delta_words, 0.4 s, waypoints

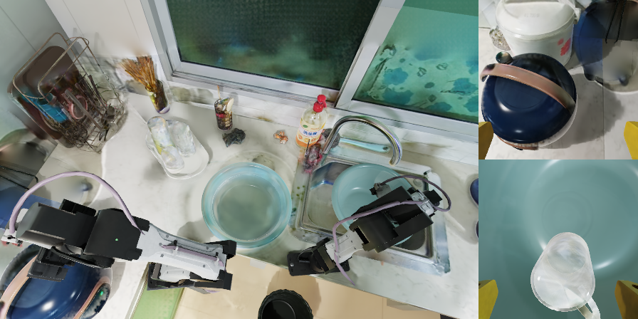R 472 949 307, -10 95 31, 99 5 15, 83. L -400 577 131, -80 60 11, 13 0 99, 94. Camera 972, -1 87 49, 100 1 0

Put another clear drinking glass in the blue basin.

R left 131 up 95 away 29 tipaway 8 tipright 1 open 1 L right 0 open 1
